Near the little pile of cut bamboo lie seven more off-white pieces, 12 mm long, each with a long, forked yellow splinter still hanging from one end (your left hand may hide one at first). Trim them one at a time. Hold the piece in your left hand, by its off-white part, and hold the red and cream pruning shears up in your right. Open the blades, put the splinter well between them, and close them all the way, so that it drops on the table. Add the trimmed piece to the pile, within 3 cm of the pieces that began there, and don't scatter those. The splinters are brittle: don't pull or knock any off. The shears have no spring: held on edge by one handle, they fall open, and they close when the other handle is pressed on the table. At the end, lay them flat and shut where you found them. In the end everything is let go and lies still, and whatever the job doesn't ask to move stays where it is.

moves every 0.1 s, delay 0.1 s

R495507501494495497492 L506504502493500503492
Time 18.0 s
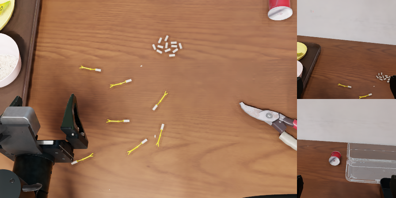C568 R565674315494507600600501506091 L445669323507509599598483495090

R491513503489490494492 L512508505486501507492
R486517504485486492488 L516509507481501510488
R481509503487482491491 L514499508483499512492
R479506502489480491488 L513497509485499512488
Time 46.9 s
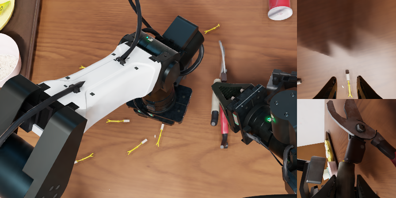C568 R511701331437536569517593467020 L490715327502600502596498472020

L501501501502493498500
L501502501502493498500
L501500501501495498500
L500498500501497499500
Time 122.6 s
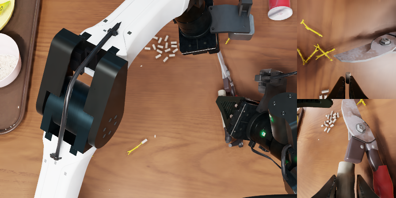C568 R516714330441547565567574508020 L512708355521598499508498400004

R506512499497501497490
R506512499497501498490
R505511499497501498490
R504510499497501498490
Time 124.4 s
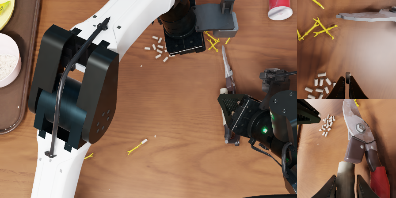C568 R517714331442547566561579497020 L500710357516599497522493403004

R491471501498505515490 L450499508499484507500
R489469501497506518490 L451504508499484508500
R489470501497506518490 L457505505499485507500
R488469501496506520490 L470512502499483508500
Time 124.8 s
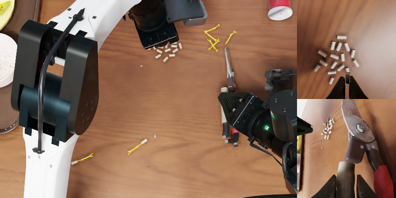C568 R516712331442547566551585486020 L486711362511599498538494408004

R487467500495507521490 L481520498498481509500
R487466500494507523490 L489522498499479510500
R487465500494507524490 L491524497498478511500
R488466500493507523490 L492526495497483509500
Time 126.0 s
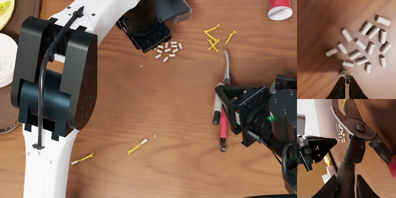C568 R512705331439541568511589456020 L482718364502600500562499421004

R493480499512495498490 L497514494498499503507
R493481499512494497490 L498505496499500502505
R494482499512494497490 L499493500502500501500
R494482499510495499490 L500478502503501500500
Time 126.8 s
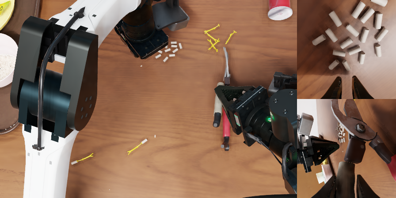C568 R512705331439541568519591463020 L479716358499600496561498421010

R494482499506498503490 L482466477508505499500
R495484500505498502490 L479477472506505499500
R497490500503499501490 L475483468505505500500
R498496500 L480483480505504499500
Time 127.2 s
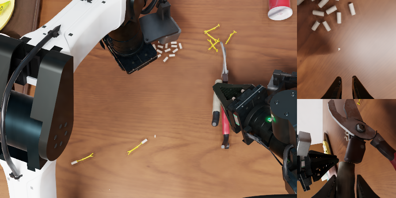C568 R511701331438536570518593468020 L474711347500600500557500418010

L480482481505504499508
L479484478506504499508
L475484470505505499500
L482484481506504499500
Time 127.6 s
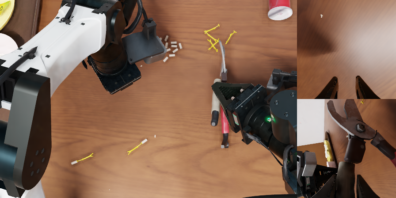C568 R511701331437536569518593468020 L467710337500600501555501417018

L482485481506504500505
L480487477506504500505
L475487469505504500500
L481487481505504500500
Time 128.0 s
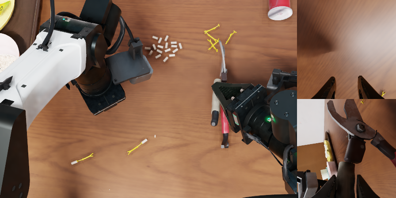C568 R511701331437536569518593468020 L461708328500600502553502415022

L482488481505505500500
L480491476505505500500
L476490469505505500500
L483489481505504499500
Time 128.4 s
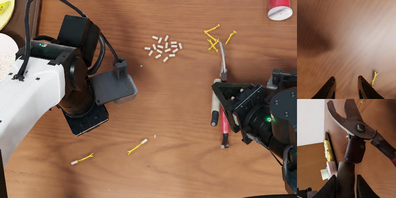C568 R511701331437536569518593468020 L454707319500600504551504414022

L483496480505505500500
L483502476504505500500
L482504473503505500500
L486500484504505500500
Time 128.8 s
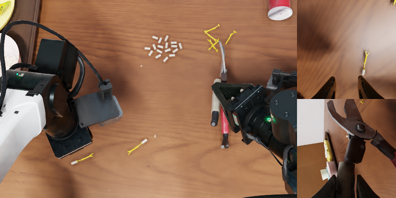C568 R511701331437536569518593468020 L448708310500600505548505413022

L491505492504505500500
L495509497505505499500
L496510497504504499500
L497507497503504499500
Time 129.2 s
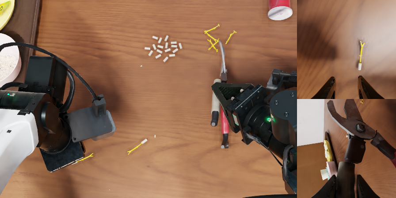C568 R511701331437536569518593468020 L446712307499600507545507411022

L498504499503503499500
L499503501504503499500
L499504502504503499500
L499505502503503499500
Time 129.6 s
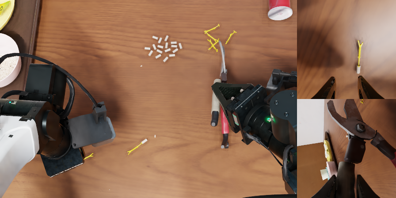C568 R511701331437536569518593468020 L446714307500600509543508410022

L499505501503503500500
L499503500502503499500
hold
hold
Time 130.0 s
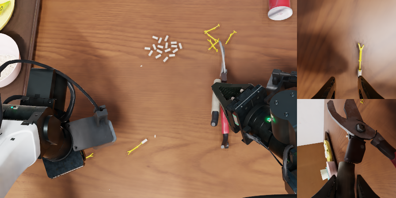C568 R511701331437536569518593468020 L446716307500599510541509409022

hold
hold
hold
L501499501
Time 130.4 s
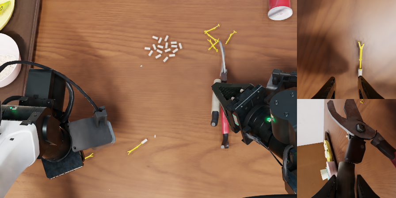C568 R511701331437536569518593468020 L445716307500599510540509409022

L501498502
L501498501
L501498501
hold
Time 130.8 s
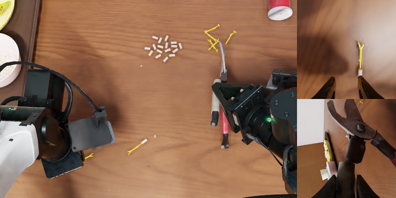C568 R511701331437536569518593468020 L445716307501599511540510409022

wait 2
L499505497497498501500
L497509493494497501500
L497509493494497501500
L497510492494497501500
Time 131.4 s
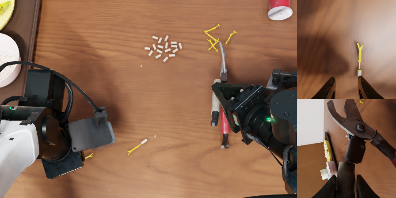C568 R511701331437536569518593468020 L445717306501600508540507409022

L496510492494496501500
L496511491493496501500
L496510491493497501500
L497509492494498501500
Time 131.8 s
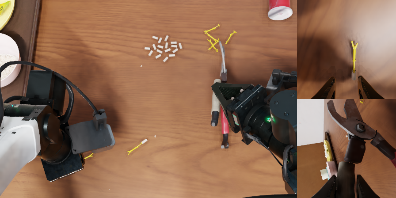C568 R511701331437536569518593468020 L445719304500600503542503409022

L498509492494498501500
L498510491493498501500
L498508492494498501500
L498505494496498501500
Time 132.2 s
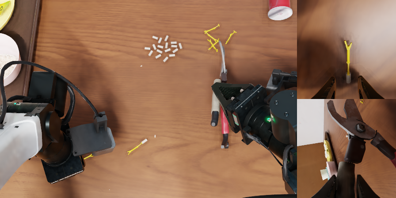C568 R511701331437536569518593468020 L444721302500600499542499409022

L498503496
L498503497
L498503496
L498503496
L498503496
L498503497
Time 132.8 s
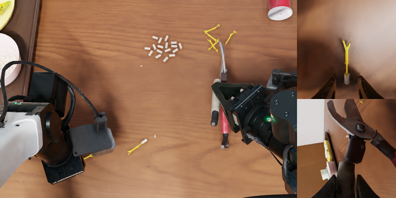C568 R511701331437536569518593468020 L444721302500600499543499410022

L498503497
L498503497
L498503497
L498503497498500501483
L498503497498500501483
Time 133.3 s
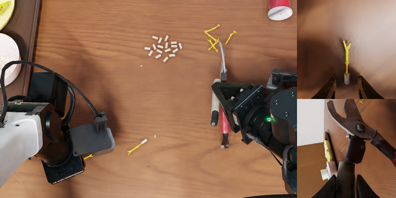C568 R511701331437536569518593468020 L445721302501600497543497410012

L497503499499500501494
L495502502
L496502502
L496502502
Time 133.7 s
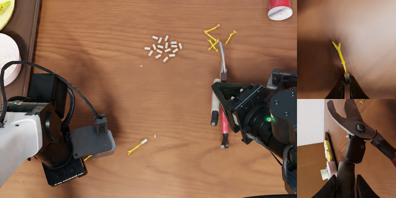C568 R511701331437536569518593468020 L445721301502600496543496410005

L496495502500500503506
L496488502
L496475504501501503500
L497463510504502502500
L506461528508504501500
L515466537509505500500
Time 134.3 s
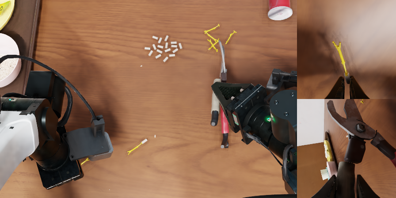C568 R511701331437536569518593468020 L445713299501600493543493410005

L518475535507505500500
L523484534504505500500
L527491534503504499500
L530493538503504499500
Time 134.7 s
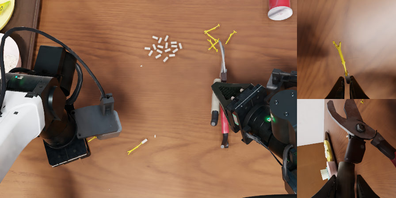C568 R511701331437536569518593468020 L451709309500600497537497407005

L532493539504504499500
L534493541505504498500
L534493541505504498500
L534494541504504498500
